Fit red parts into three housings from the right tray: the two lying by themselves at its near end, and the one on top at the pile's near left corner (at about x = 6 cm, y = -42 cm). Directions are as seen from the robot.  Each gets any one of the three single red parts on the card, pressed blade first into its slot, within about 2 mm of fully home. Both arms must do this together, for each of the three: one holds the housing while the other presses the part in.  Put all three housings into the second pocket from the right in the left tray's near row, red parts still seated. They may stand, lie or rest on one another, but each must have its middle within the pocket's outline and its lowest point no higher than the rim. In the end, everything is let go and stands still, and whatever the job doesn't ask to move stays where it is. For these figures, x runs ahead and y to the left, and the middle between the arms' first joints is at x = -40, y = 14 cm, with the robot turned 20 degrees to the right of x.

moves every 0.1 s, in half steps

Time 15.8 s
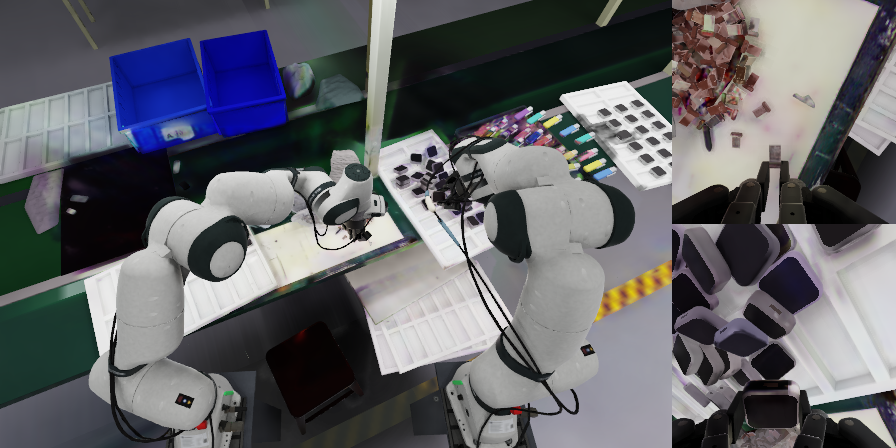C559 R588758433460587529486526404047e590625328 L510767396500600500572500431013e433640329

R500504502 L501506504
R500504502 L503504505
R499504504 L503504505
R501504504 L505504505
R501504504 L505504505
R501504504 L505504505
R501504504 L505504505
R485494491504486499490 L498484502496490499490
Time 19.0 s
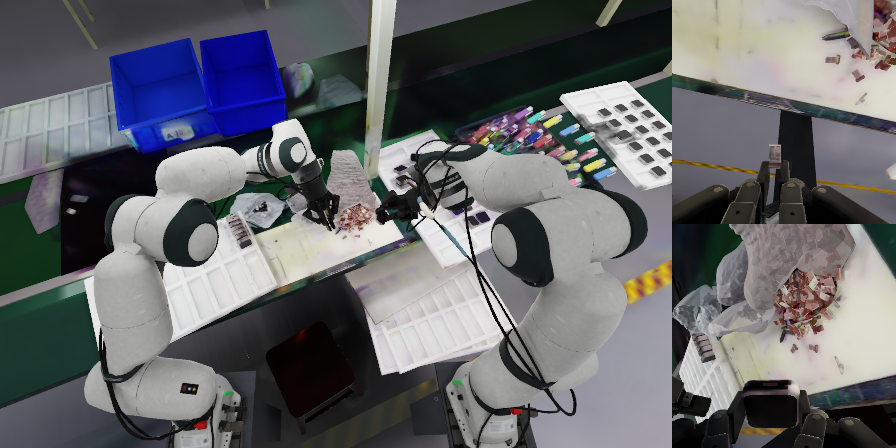C559 R531745406427568502568573489047e588619318 L492743392537579450578504563013e417637331

R426498480534460516490 L449478479470448509490
R426498484534462516490 L449478479470448507490
R425498486534462518490 L449478479470448507490
R425498490536462518490 L449478479468450507490
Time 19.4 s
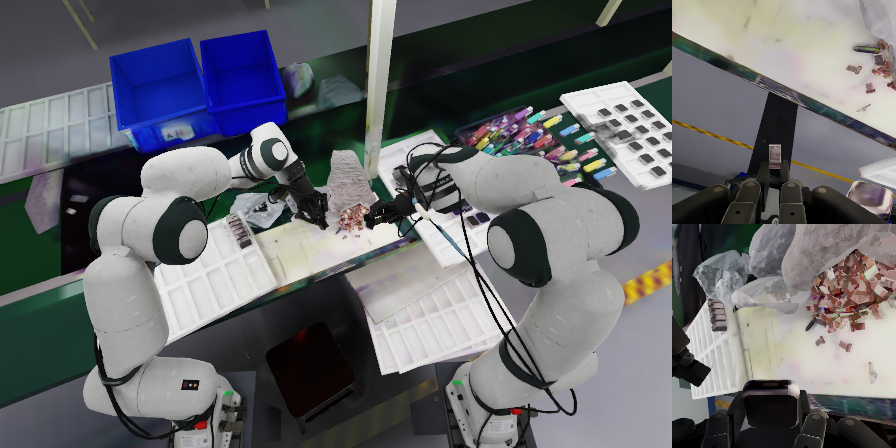C559 R521744400423563496563577514047e586620319 L487741392549571450560514579013e413634329

R424496492536462518490 L449478477468450507490
R422496493535464520490 L449478477467450505490
R422496493537464520490 L451480478467450505490
R420498493537466522490 L449480475467450503490
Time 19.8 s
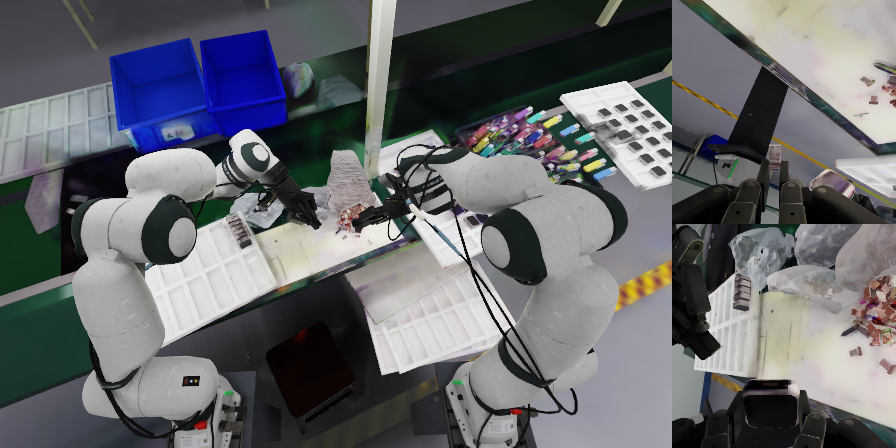C559 R511744396419558490551578537047e584621321 L481739392563562453541526588013e408632327

R422498493537466522490 L449480475467452503490
R420498493537466522490 L449480475465452502490
R420498495537468524490 L449480475465452500490
R420496495537468524490 L451478476464452500490
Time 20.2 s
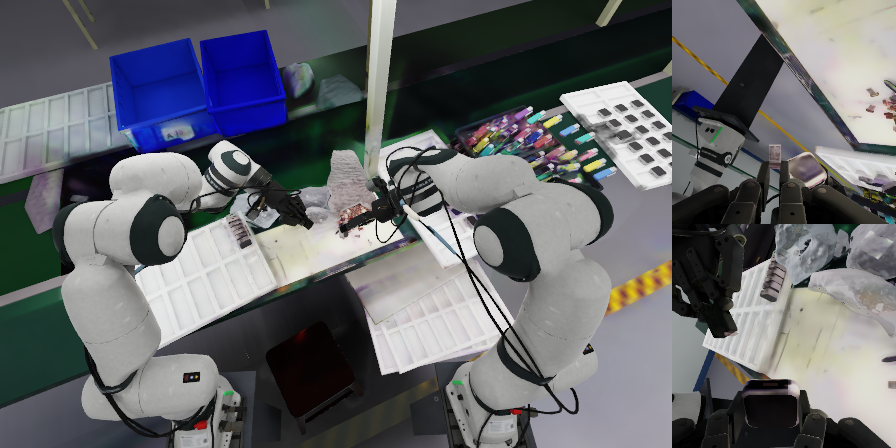C559 R500743392416553484536574557047e582623323 L476737391575552460521538590013e404629325

R420496495538468527490 L452478474464452498490
R420496495538470527490 L452478474464452496490
R418496495538470529490 L452478474464454494490
R418498495538470529490 L450478473463454494490
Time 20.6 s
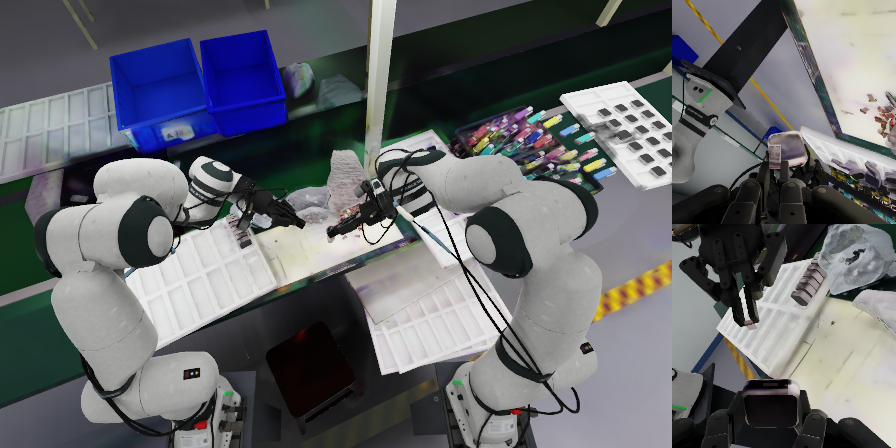C559 R490743388414546478517566573047e579626326 L470735391586542471504551586013e401627321

R418498495538472529490 L450478473463454492490
R418498495538472530490 L452478474463456490490
R416496494538474530490 L452478474463456488490
R410496491536478530490 L454478472464456486490
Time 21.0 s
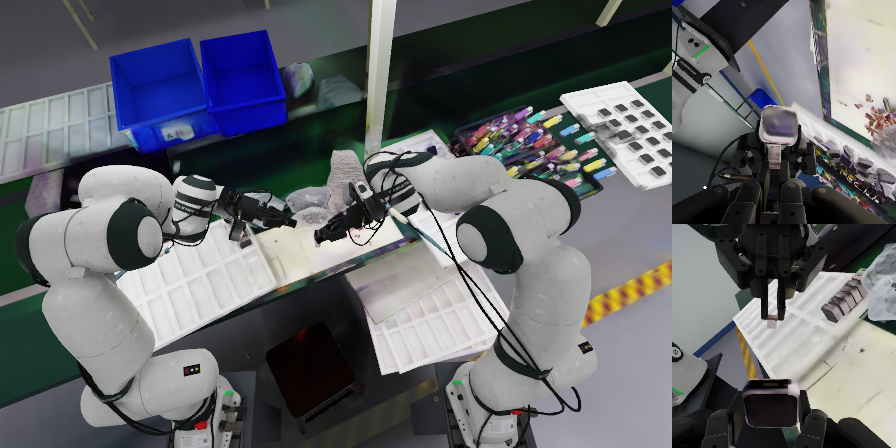C559 R481742385413541472499556583047e577629329 L465733391593532484492562578013e398625318

R410496493530482525490 L456480472466460486490
R428496496523488520490 L466482474471470491490
R435496499516494515490 L478486476478482496490
R442496505510498512490 L487488478484490501490
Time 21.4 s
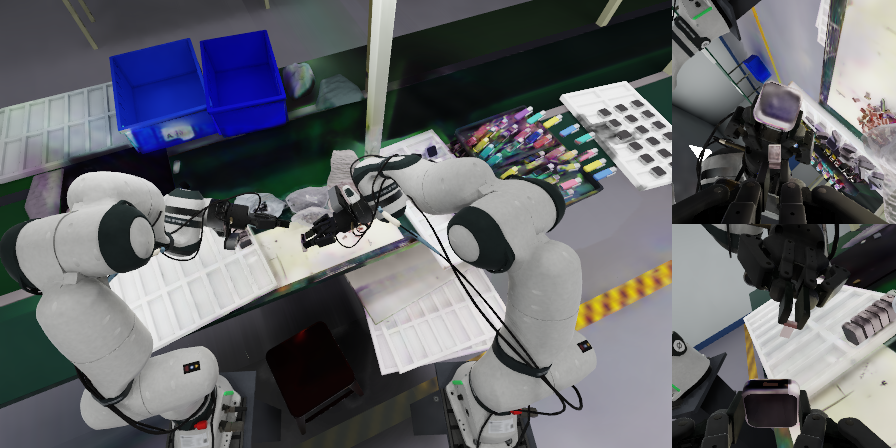C559 R471742381413536468487546588047e574632331 L460731390597524496485572568013e395623315

R448498508509502508490 L493490481488496502490
R452500508507504505490 L495492481489498502490
R458502511507504505490 L495494483491498503490
R462504512508504503490 L495494483493498503490
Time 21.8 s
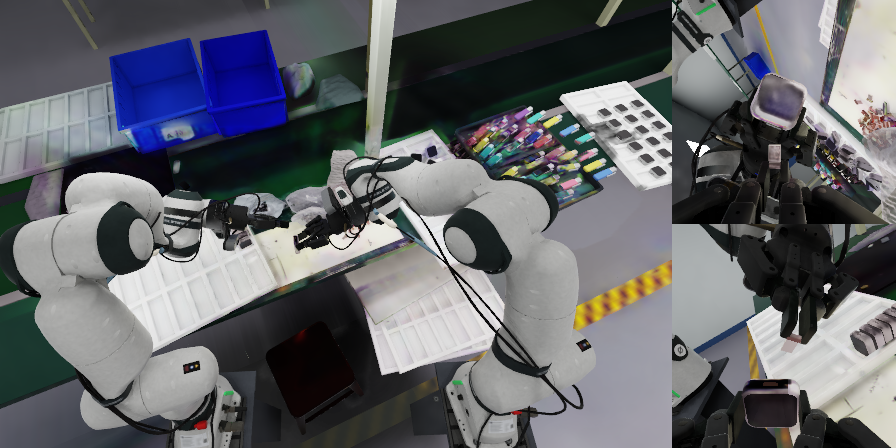C559 R465741378412535467485545588047e572633332 L460730389597524497484574565013e396622314

R465504515506504503490 L496496487
R467504515506506503490 L497498491
R467504515506506503490
R469504515506506503490
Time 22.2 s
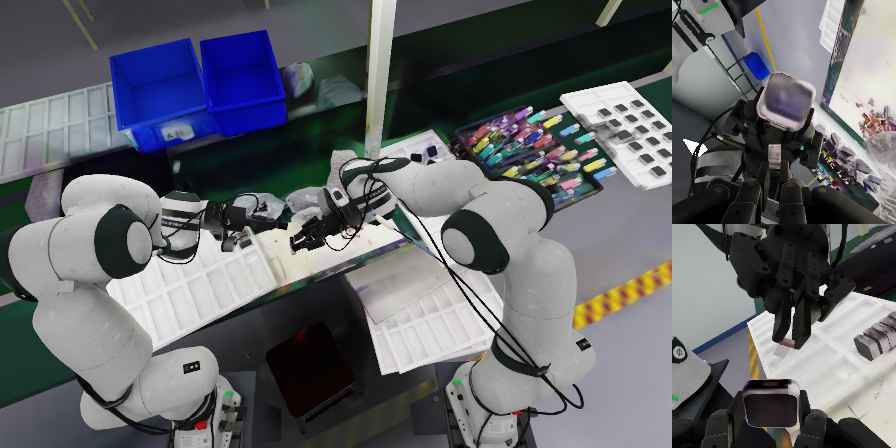C559 R462741377412534467484545588047e571633332 L459729387597525498483575564013e396621312

R475504518506506503490 L502504502
R481504519506506503490 L502504502
R484504522506506503490 L502504502
R486504522506506501490 L502504502
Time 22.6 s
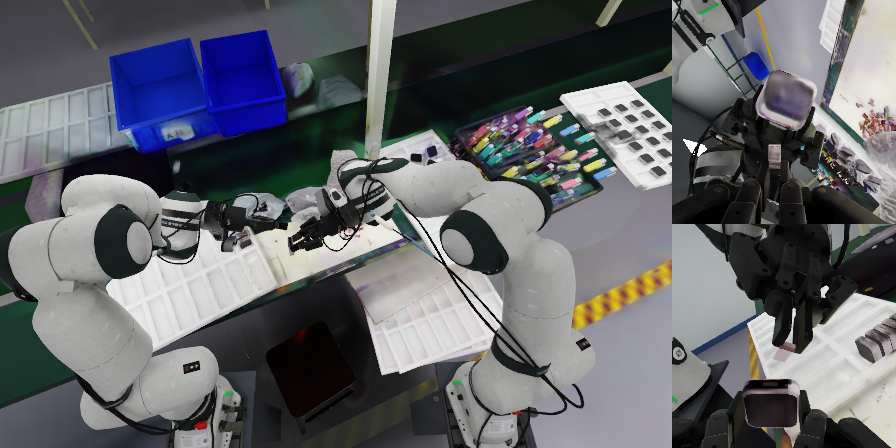C559 R461741377412534467484545588047e570634332 L459729387597525498483575564013e396620312

R486504522506506501490 L502504502
R487504516506504503490 L502504502
R490504509 L501504504
R495504505 L499504504
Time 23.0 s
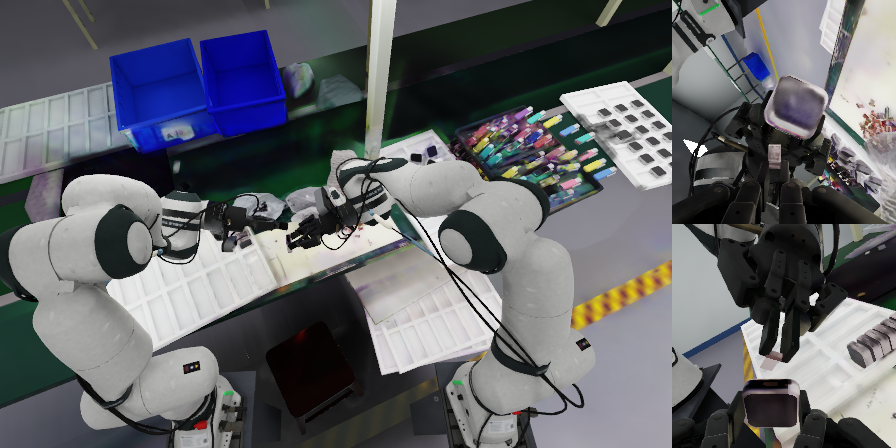C559 R459741379411534469486543589047e570634332 L459729387597525497483575564013e397620312

L499504504
L499504504
L499504504
L499504504
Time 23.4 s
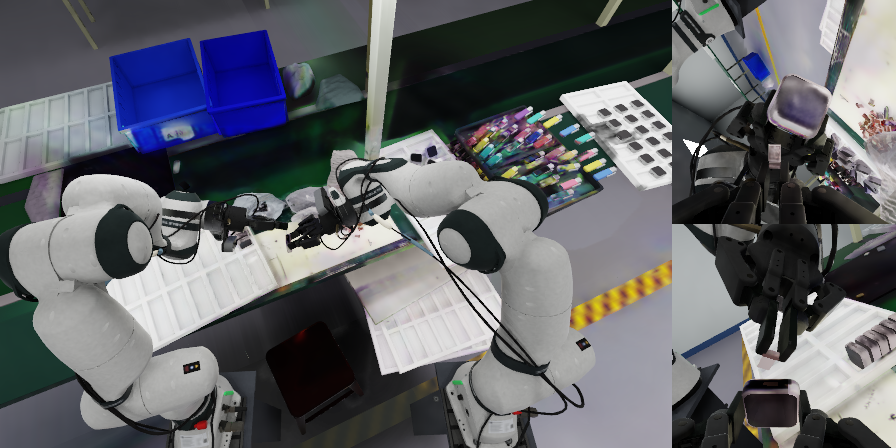C559 R459742380411534470486542590047e570635333 L459729387597525497483575564013e396621312

L500504502
hold
hold
hold
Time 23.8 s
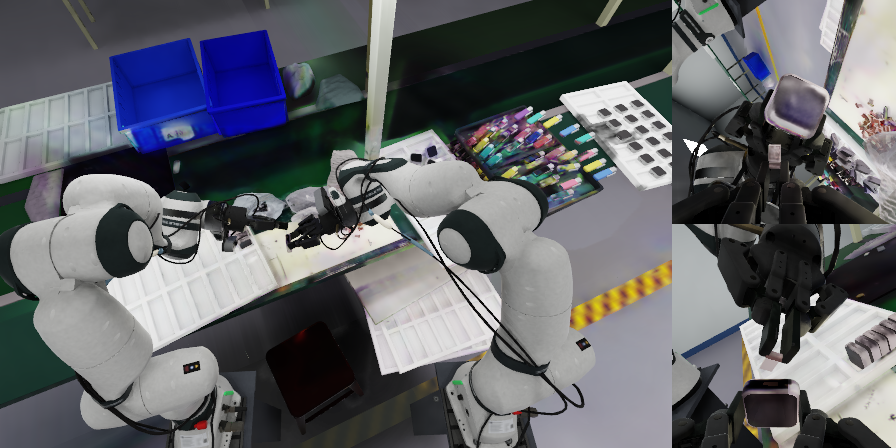C559 R459742380411534470486542590047e570635333 L459730387597524497483575564013e396621313

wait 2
R502498498 L502504498502498500490
L503508496506496499490
L503512494506496499490
R502498498 L503514492
L503514494
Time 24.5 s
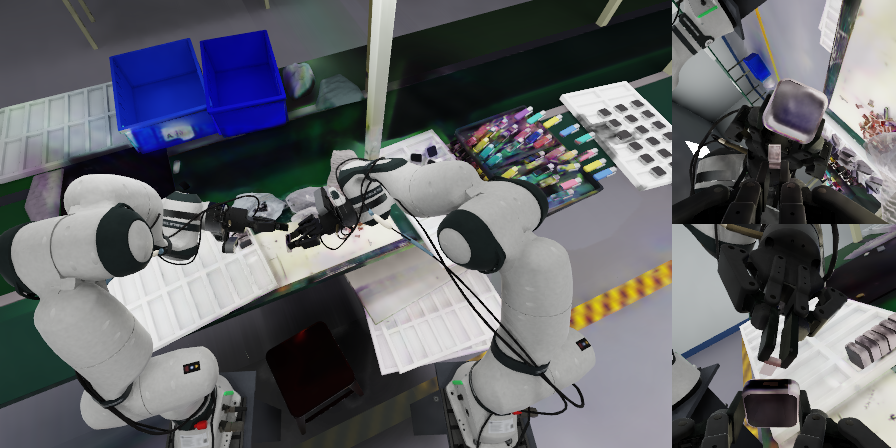C559 R459742380411534470486542590047e570635333 L459731387597524497484574565013e396621313

L503512496
L502510498
R502498498 L502510498
L502510498
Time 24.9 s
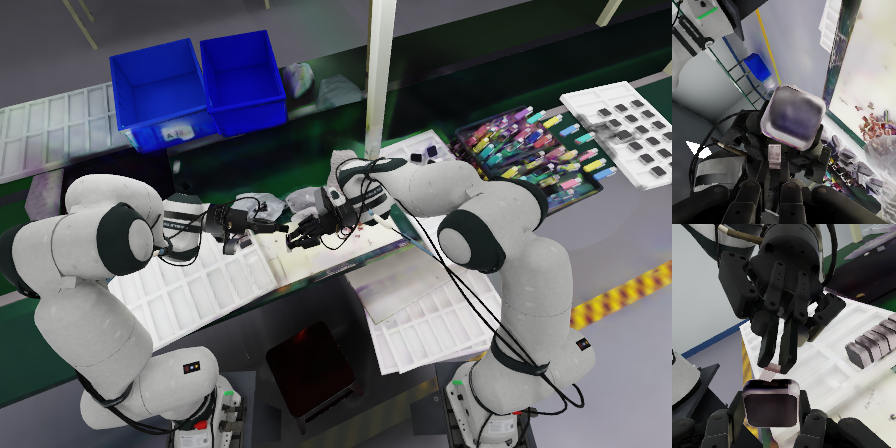C559 R459742380411534470486542590047e570635333 L460732386597524497484574565013e396622314

L502512498
R502498498 L502510500
R502498498 L504508501
L502506500
L502506500
R502498498 L502506500
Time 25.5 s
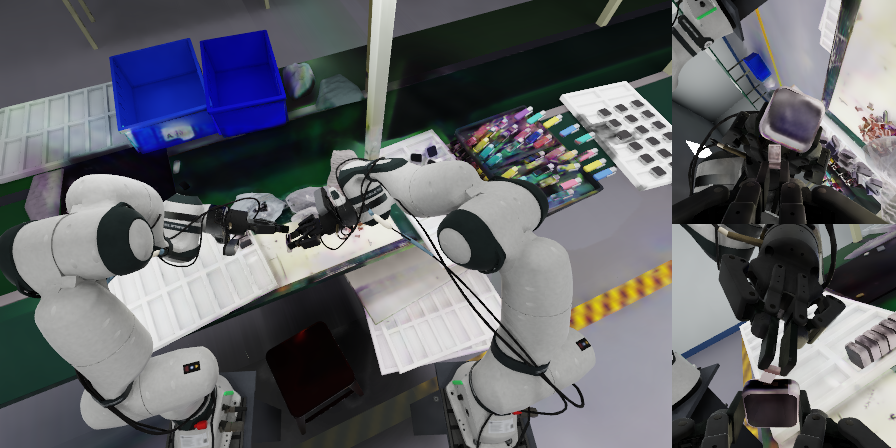C559 R459742380411534470486542590047e570635333 L460732386597524497484574565013e396622314

R502498498 L502506500
R503498496 L502506500
R500496498 L502506498
R500496498 L500504500
